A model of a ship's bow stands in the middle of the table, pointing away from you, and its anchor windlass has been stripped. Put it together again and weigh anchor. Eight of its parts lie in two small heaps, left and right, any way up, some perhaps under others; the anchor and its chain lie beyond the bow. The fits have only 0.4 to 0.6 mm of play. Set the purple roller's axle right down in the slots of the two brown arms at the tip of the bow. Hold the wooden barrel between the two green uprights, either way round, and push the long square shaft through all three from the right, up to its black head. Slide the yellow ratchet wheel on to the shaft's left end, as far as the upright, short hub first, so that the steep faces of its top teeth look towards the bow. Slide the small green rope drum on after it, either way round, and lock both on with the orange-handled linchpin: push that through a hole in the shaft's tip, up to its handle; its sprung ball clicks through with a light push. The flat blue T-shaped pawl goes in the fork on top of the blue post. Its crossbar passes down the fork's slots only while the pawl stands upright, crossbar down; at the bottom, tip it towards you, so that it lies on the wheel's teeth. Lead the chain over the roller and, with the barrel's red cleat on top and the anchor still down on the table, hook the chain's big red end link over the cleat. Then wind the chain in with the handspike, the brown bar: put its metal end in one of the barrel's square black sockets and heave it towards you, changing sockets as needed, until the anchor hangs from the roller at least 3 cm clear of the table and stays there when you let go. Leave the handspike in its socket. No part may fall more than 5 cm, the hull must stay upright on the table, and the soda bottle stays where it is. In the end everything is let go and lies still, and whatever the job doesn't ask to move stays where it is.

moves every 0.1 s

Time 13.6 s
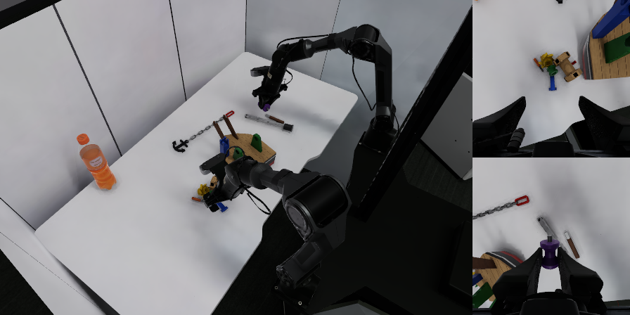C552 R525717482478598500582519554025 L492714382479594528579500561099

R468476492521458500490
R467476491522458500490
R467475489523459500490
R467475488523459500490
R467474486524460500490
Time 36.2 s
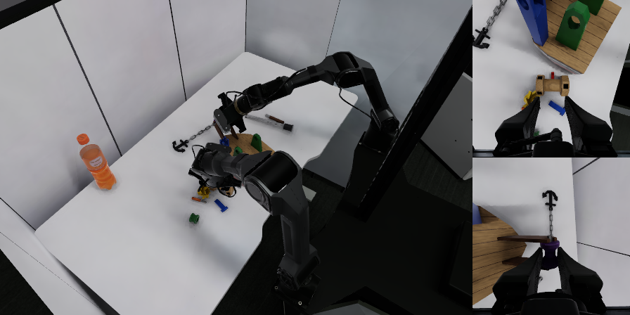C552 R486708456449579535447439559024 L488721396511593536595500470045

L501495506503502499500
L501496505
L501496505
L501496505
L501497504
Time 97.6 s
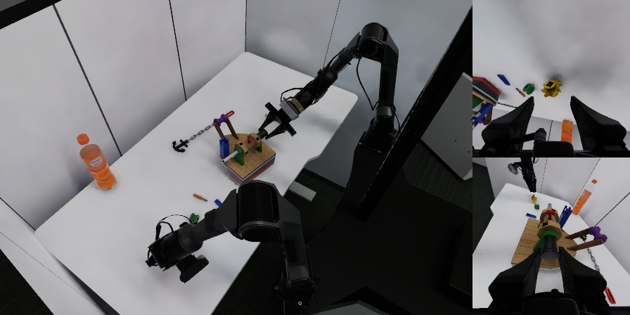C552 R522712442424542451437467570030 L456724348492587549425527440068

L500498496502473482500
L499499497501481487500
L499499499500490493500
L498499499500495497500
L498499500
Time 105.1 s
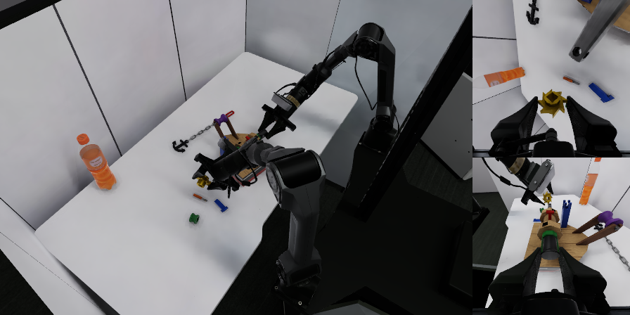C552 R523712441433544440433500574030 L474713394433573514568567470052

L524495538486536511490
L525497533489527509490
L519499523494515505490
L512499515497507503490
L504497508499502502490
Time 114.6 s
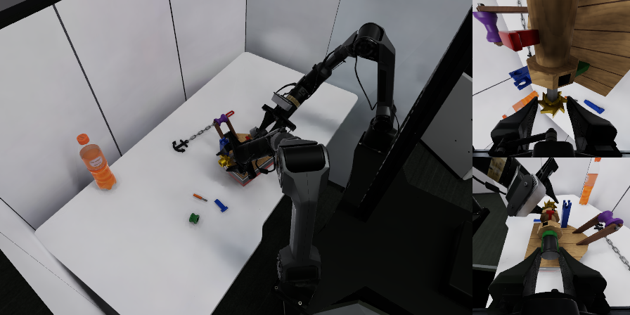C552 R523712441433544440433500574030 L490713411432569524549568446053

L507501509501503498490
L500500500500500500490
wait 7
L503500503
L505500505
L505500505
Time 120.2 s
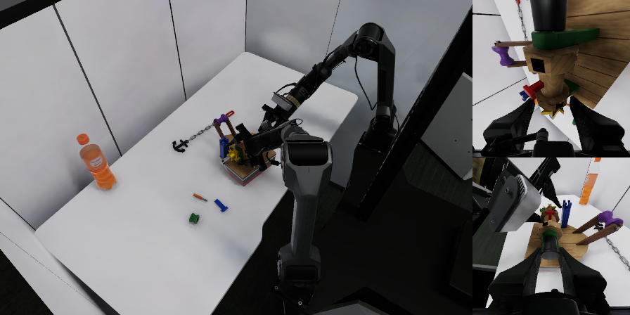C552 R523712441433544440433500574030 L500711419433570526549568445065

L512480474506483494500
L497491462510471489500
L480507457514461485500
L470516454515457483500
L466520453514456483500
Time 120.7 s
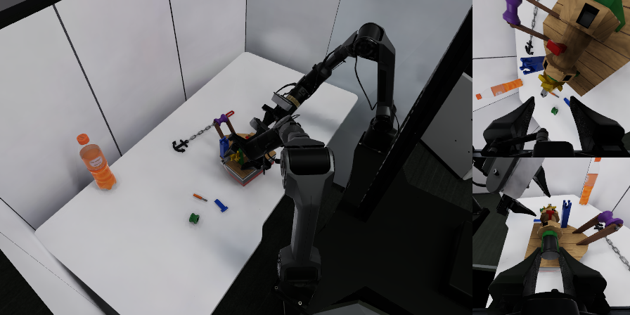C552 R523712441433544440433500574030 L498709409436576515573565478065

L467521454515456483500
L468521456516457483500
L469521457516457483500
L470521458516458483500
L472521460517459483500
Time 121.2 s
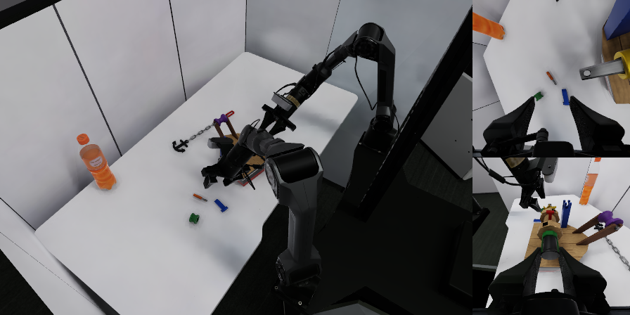C552 R523712441433544440433500574030 L483717391454589497578543545065

L473521460517459483500
L473522461518459483500
L475520464517461483500
L477519467516464484500
L485515476512474488500
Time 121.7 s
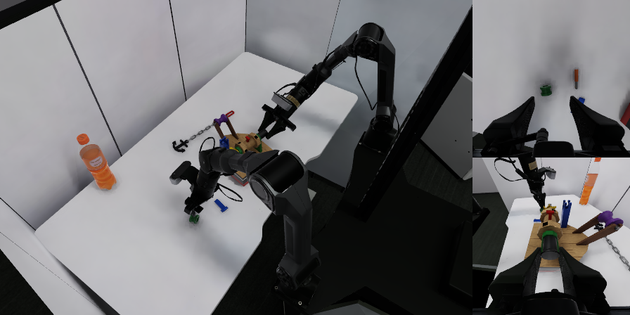C552 R523712441433544440433500574030 L470724378475597499545512589065

L491512483508483491500
L497508492504492495500
L501506495501497497500
L502505497
L502504497
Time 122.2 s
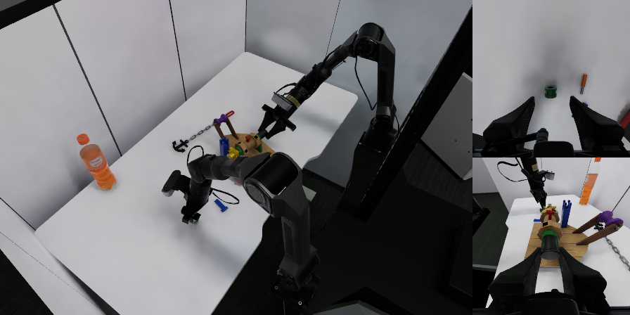C552 R523712441433544440433500574030 L468725375480598502535506594065

L502504497
L502503497
L502503498
L502503498
L502502498
L501501499
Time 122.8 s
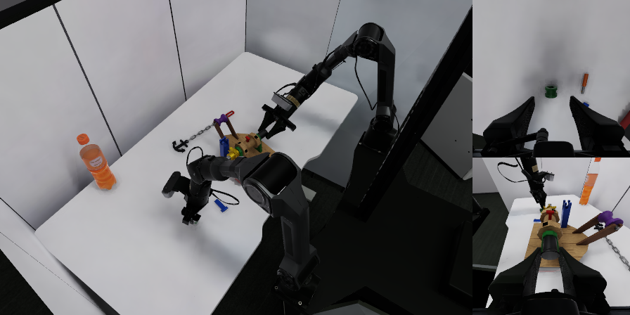C552 R523712441433544440433500574030 L468726375481598502535505594065

hold
hold
hold
L498513500498501501481
L496526500496502501481
L494530500496502501490
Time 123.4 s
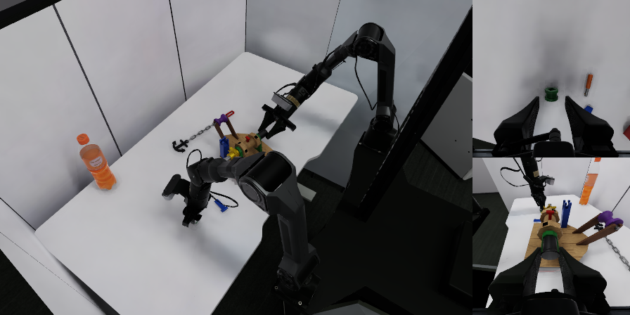C552 R523712441433544440433500574030 L468731375481598500535507593047

L493526499497501502500
L495516500
L496510500
L497505500
L498502500
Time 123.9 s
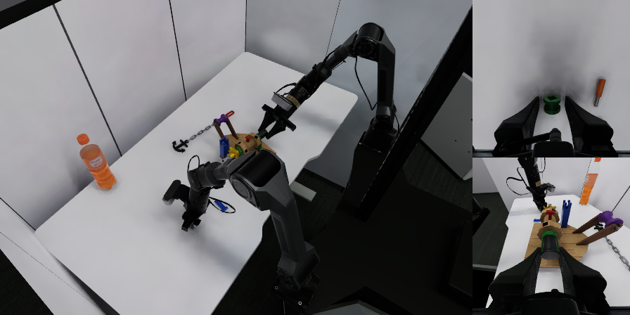C552 R523712441433544440433500574030 L466737374480598498536509593047

hold
hold
hold
L500500500500500500469
L500500500500500500469
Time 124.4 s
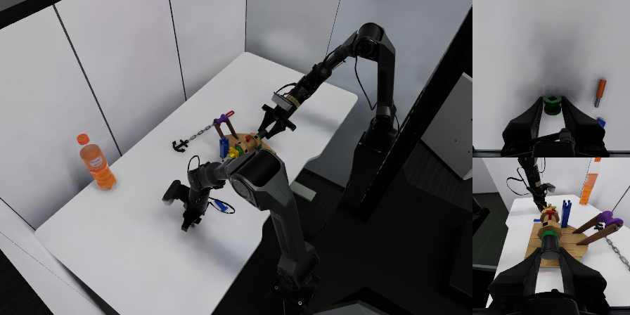C552 R523712441433544440433500574030 L466737374480598498536509593031

L500500500500500500483
L500500500500500500487
L500500500500500500487
L500500500500500500487
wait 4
L501483504501506501490
L501466508502512502490
L502469518504526506490
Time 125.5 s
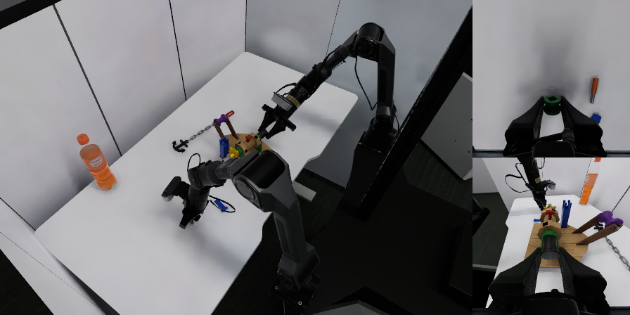C552 R523712441433544440433500574030 L466733375477597501543509590029

L504479527505537510490
L505489533506545514490
L506492535506547516490
L506489535506547519490
L506487535505546521490
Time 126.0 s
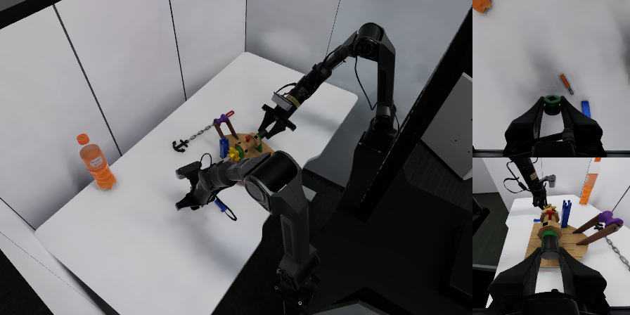C552 R523712441433544440433500574030 L469730386468592524585517550029

L508484534505545524490
L509482533504544526490
L511479531504543528490
L513477531503543530490
L514474529503541533490
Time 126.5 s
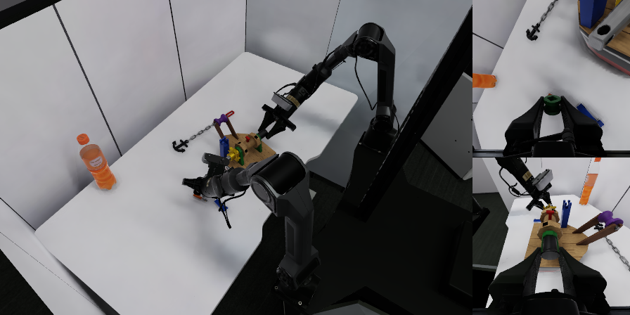C552 R523712441433544440433500574030 L473726395463580547591542500029

L515472527503539535490
L515469524504536537490
L516468522503534538490
L519470522503527533490
L521473522503520528490
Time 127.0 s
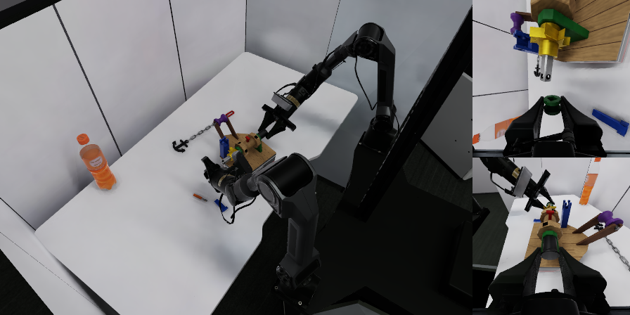C552 R523712441433544440433500574030 L481717404461559571547579461029

L517481518503511517490
L511487513503504509490
L504491507502500503490
L501493504
L499494502
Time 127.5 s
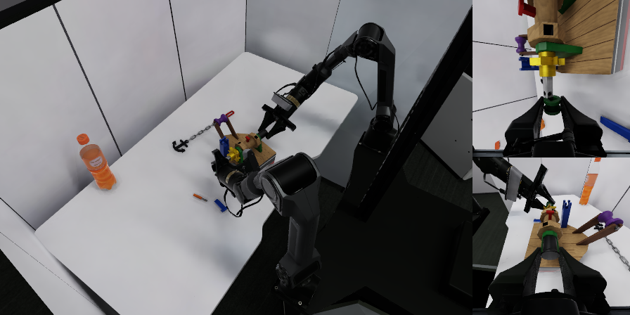C552 R523712441433544440433500574030 L484715408460554574536583459029

L499494502
L499494502
L499494502
L499495502
L499496502
L500497502
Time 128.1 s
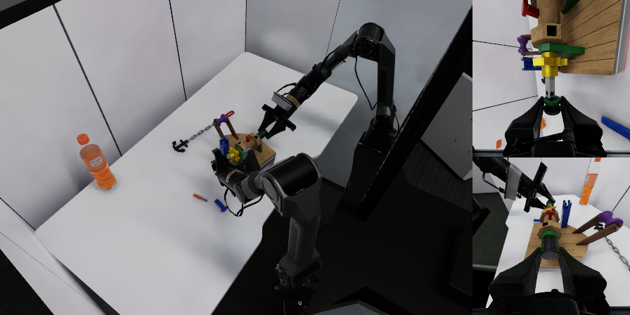C552 R523712441433544440433500574030 L484714408459553574536584460029

L500498501
hold
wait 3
L501499500
L503497500501500501490
L503498500
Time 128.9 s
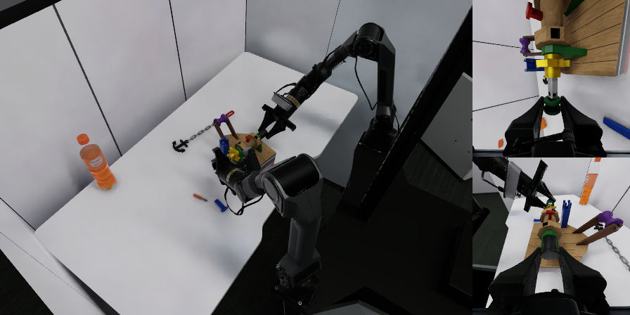C552 R523712441433544440433500574030 L485713409459552575535585460029

L502499499
L501501498
L501501498
L501501499
L501501498
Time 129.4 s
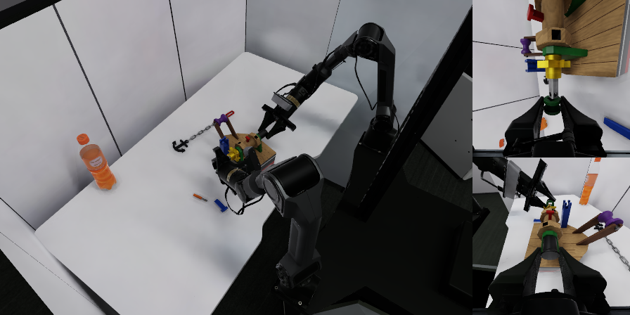C552 R523712441433544440433500574030 L485713409459552575535585461029

L501501499
hold
hold
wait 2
L501501501
L503501502
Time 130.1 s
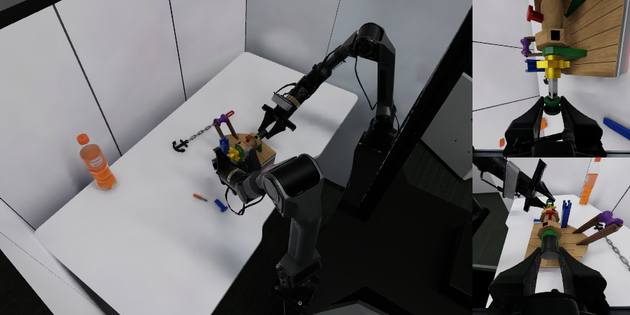C552 R523712441433544440433500574030 L485713409459552575535585461029

L503501503
L503501503
L503501503
L502501503498501498490
L501501503498501498490
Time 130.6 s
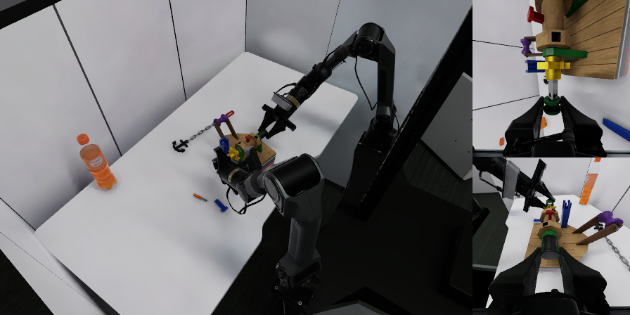C552 R523712441433544440433500574030 L485713409458552574536585461029

L502501503499501499490
L503499503502501502490
L505498503502501502490
L505498502
L504500502499501499490
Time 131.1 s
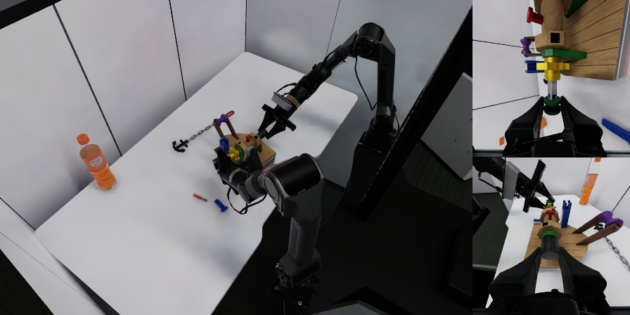C552 R523712441433544440433500574030 L486713409457551574536585462029

L503502503496502497490
L502502503497502498490
L501502503
L502500503500501500490
L503499503501501500490
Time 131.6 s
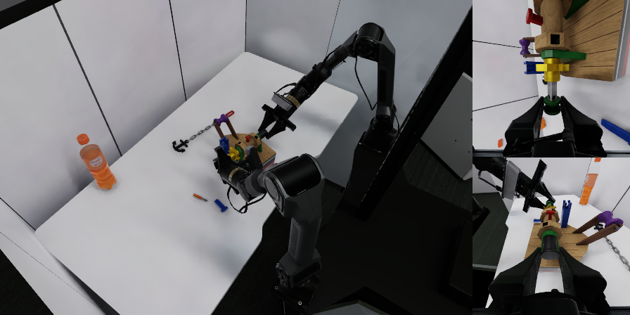C552 R523712441433544440433500574030 L486713410458553574536584460029

L503499503
L503499503
L503499503
L503500503
L500500500500500500490
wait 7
L502500502
L504500504
L505500505
L506500506
L508500508500502501490
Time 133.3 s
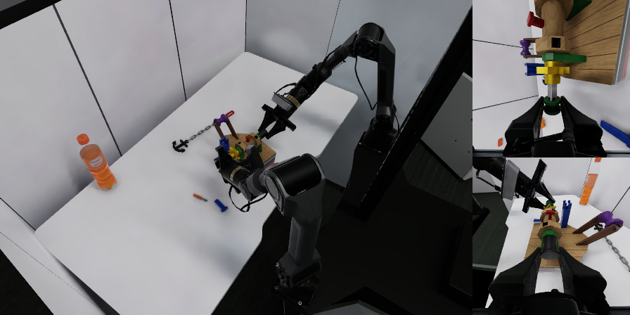C552 R523712441433544440433500574030 L487713410458553574537584461029

L508500508
L508501508
L508500508
L508501508
L508501508
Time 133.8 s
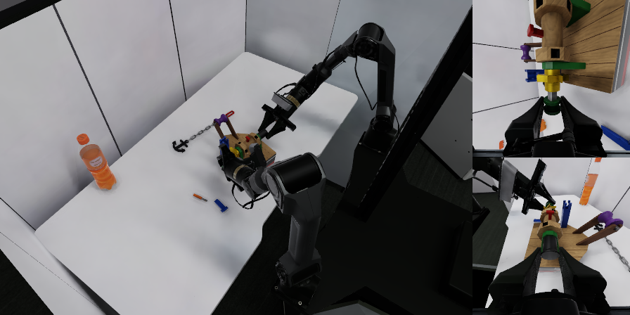C552 R523712441433544440433500574030 L489713412458552574536585461029

L508500508
L507501507
L508501507
L508500508
L507501507
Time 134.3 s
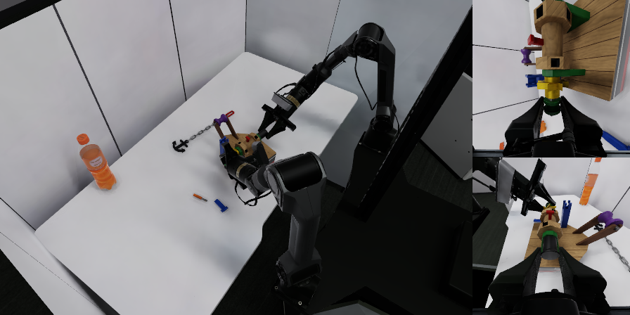C552 R523712441433544440433500574030 L491713414458552574536585461029

L506501506
L504501505
L503500504
L503501503
L503501503
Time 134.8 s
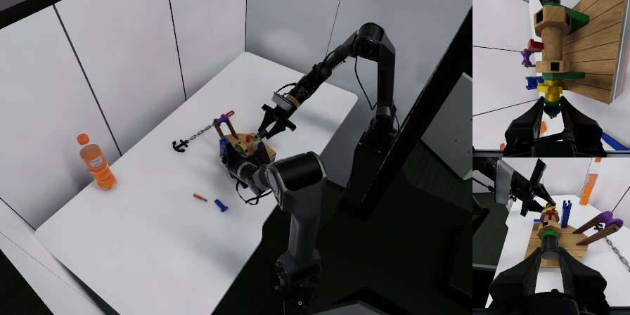C552 R523712441433544440433500574030 L492713415458552574536585461029

L502501503
L502501503
L502500502
L502500502
L502500502
L502500502500501500514
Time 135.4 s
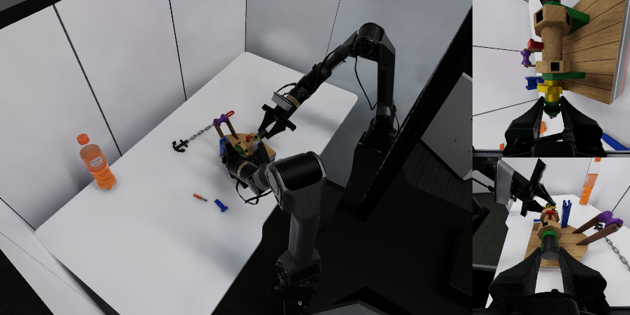C552 R523712441433544440433500574030 L492713415458552574536585461031

L502500501500501500513
L501500501500501500510
L497502497
L496502496
L495502496
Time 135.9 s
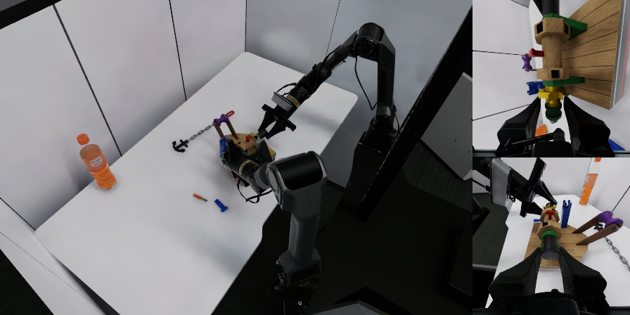C552 R523712441433544440433500574030 L493712416460552576534585460042

L496502496
L497501497
L507493484
L515484472
L518478466502495490500
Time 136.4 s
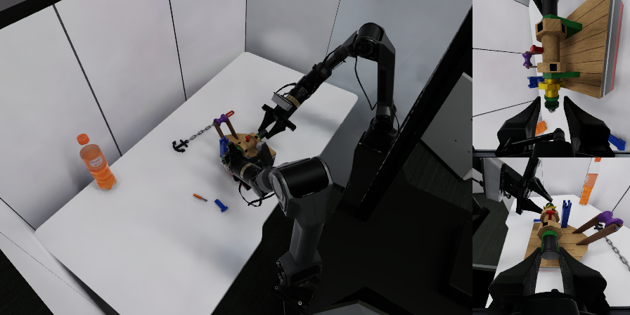C552 R523712441433544440433500574030 L495710411459552575536584461042

L518476467506491480500
L510486479508485470500
L502496490509480463500
L492503495508475461500
L487502497508473462500
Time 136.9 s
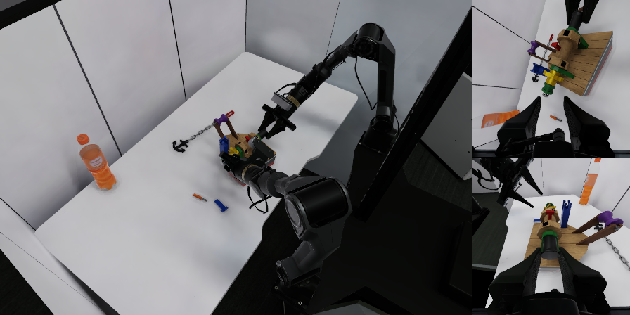C552 R523712441433544440433500574030 L498706404465561571572566479042

L481502494507470464500
L478505491506468466500
L474507486505465468500
L472507483504463470500
L474506483503465474500
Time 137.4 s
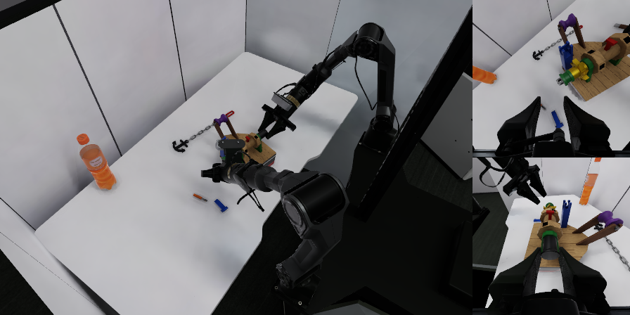C552 R523712441433544440433500574030 L488708400465573559593522528042

L479504487502471482500
L476505484500470484500
L470512485499465484500
L466519486498460481500
L469533494495460482500
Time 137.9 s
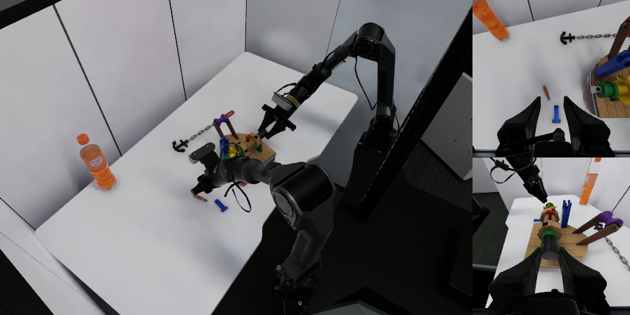C552 R523712441433544440433500574030 L476713395461584539571501570042

L473543502492463484500
L481538504493472489500
L488529504495481494500
L495514503497491497500
L498504504499497499500
